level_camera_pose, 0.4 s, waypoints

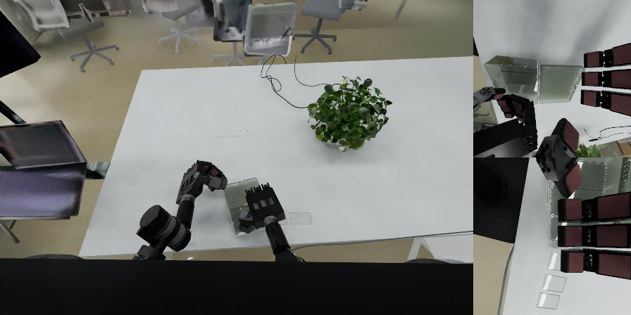R 55 886 314, -73 66 18, 58 46 67, 8, tips -18 94 159, -33 95 126, -37 117 105, -35 139 83. L -72 793 431, 79 -12 60, 21 -86 -46, 59, tips -23 -98 157, -24 -155 168, -28 -181 147, -27 -199 118. Base. Camera 933, -2 82 57, 100 2 0
R514721328427566518558546567008t500500500i500500500m500500500r500500500 L482698358579488560521414454059t500500500i500500500m500500500r500500500 B500500500

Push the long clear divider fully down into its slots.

R514723328427566518558546567007m500499499 Lt500500499i500501499
